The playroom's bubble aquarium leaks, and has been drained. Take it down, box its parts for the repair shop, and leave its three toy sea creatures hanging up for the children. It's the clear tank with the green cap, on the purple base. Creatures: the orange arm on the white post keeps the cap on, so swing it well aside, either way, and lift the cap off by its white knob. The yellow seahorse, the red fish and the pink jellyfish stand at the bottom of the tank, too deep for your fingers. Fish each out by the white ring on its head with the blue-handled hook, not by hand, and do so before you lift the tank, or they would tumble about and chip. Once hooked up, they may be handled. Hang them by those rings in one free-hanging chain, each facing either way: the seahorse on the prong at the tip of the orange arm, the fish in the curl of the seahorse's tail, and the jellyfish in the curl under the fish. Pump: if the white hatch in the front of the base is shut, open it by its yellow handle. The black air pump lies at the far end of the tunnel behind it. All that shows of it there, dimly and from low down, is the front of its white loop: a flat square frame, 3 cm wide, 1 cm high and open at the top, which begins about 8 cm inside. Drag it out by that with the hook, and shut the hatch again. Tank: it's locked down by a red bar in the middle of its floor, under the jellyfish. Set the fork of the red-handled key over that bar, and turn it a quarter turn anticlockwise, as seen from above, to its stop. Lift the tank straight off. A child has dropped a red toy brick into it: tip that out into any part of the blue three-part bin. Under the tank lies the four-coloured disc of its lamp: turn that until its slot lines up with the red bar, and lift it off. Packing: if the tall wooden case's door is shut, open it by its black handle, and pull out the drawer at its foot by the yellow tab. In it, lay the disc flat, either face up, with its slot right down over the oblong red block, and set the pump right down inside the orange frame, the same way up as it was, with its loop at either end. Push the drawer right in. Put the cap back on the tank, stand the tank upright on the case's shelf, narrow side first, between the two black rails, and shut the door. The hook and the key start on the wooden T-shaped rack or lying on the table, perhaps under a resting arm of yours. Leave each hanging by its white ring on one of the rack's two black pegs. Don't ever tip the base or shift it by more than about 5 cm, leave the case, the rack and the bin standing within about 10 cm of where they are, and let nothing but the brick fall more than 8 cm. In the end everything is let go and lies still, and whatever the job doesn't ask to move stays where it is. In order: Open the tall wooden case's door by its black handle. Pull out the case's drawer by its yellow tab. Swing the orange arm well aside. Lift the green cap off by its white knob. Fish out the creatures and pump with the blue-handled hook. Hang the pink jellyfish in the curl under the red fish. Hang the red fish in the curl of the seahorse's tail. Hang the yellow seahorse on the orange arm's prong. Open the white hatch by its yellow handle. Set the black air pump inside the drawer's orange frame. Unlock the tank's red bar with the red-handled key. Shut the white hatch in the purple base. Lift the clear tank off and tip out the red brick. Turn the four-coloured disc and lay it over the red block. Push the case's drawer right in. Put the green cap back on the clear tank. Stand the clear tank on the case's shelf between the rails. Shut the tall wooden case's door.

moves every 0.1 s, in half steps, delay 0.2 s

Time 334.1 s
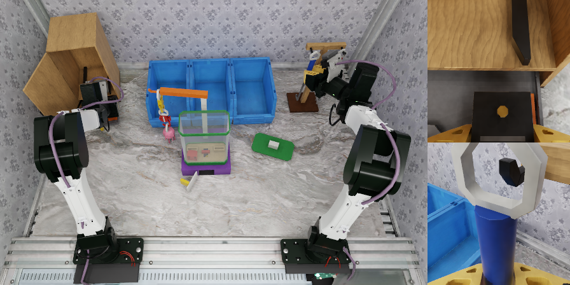C561 R572679417440519577579499562016 L398726416485569571598501519034

L507504508508502498500
L507504508507502499500
L507504508507502499500
L507504508507502499500
L506504510508502498500
L507504508508502498500
L505502507507502499500
L505500507507502499500
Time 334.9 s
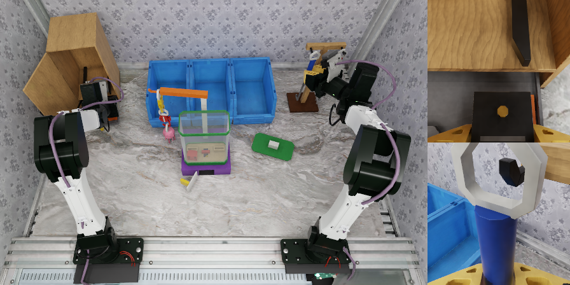C561 R572679417440519577579499562016 L398726416485568572598501519034

L504498509507502499500
L504498509507502499500
L508500507507504499500
L511502504506506497500
L509502505505504498500
L507498508507502499500
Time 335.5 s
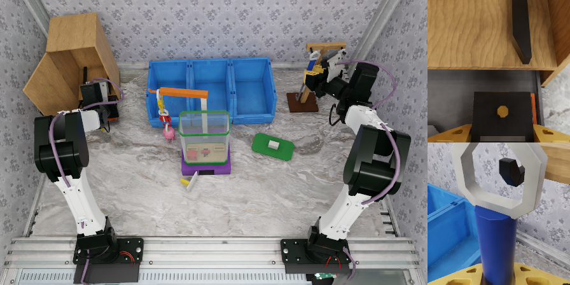C561 R572679417440519577579499562016 L398727416485568572598501519034

L508496511507502499500
L506496510508502498500
L506496510507502499500
L506496510507502499500
L506496510507502499500
L506496510507502499500
L506496510507502499500
L506496510507502499500
L507496508507502499500
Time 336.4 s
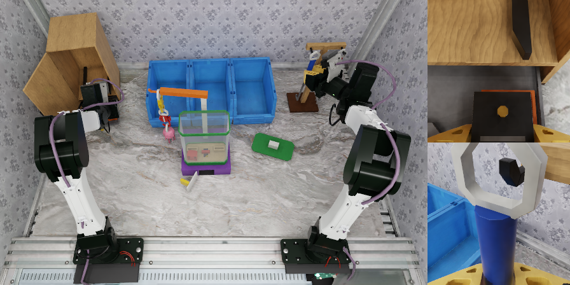C561 R572679417440519577579499562016 L398727416486568572598501519034

L507500504
L508500502
L508500502
L508500502
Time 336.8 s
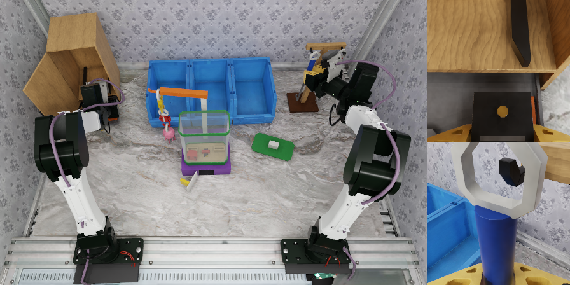C561 R572679417440519577579499562016 L398726417485566573598501519034

L508500502
L506502501
L506502501
L506502501
L507502499
L507502499
L509502500
L509502500499504497500
L508500502
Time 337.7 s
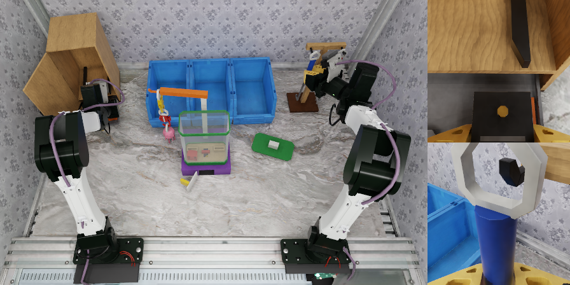C561 R572679417440519577579499562016 L398726417485566574598501519034

L506500501
L504500500
hold
hold
hold
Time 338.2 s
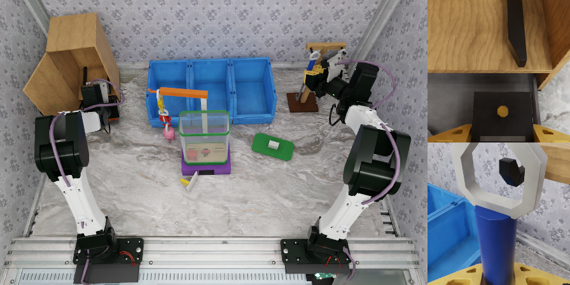C561 R572679417440519577579499562016 L399726417486566574598500518034

L503508499
L503514499497500498500
L502520497
L502520497496500500500
L502518497
L501514498496500500500
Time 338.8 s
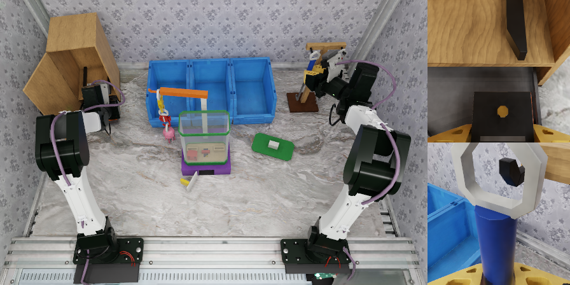C561 R572679417440519577579499562016 L399729417487567573598500518034

L501508498
L499504497497500501500
hold
hold
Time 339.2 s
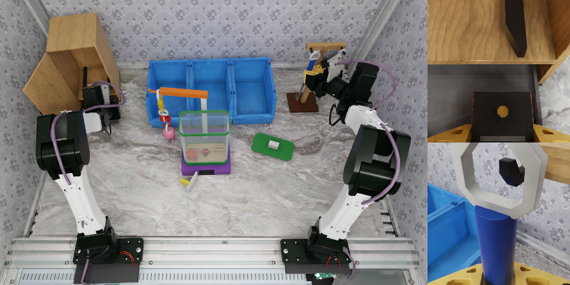C561 R572679417440519577579499562016 L399729417487567573598500517034

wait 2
L499500497498498499515
L499500497498498499515
L500480500502498501510
L499458502508500502500
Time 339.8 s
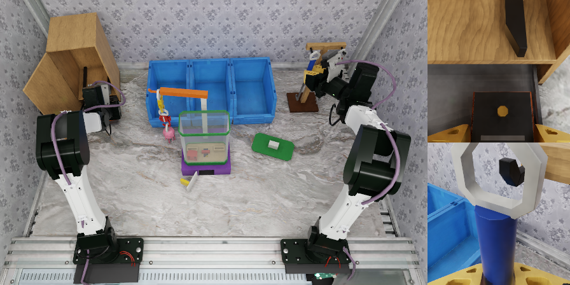C561 R572679417440519577579499562016 L399729417487567573598500517043

L498440503511500501500
L499424506514500503500
L501414494514500503500
L504412481512498502500
L504428468506498501500
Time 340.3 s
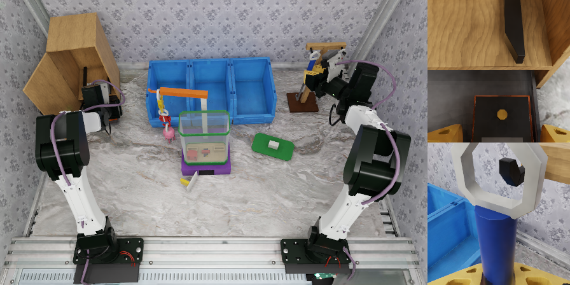C561 R572679417440519577579499562016 L399725418487565575598500517048

L506444460
L503458474502500501500
L500462491506500501500
L500468500
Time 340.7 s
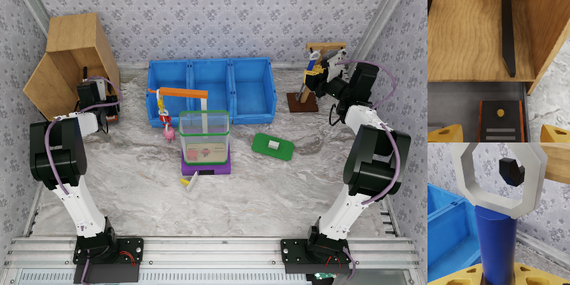C561 R572679417440519577579499562016 L399718415487562577598500517048

L500470500
L500470500
L500470500
L500470500
L500470500
L500474500
L499486497
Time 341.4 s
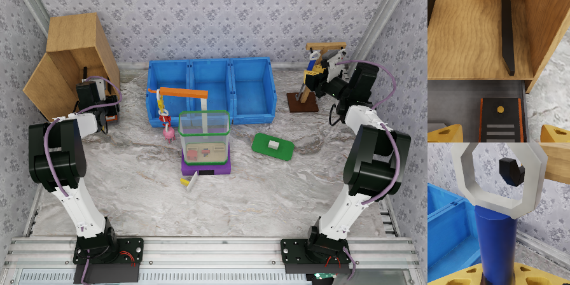C561 R572679417440519577579499562016 L400716414487561578598500517048

hold
L499508497
L499508497
L499508497
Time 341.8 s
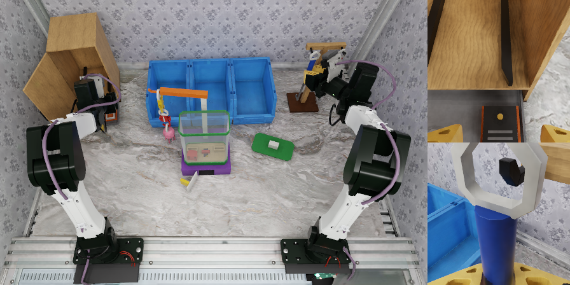C561 R572679417440519577579499562016 L400713414486559580598500517048

L499508497
L499508497
L499508497
L499508497
L499508497
L499506497
R499504511497508498490 L499506497
R498506520494516499490 L498506499
R500506521494518499490 L498506499
R503508523494520499490 L500506500
R511508522494522499490 L500504500
R512508520494522499490 L498506499
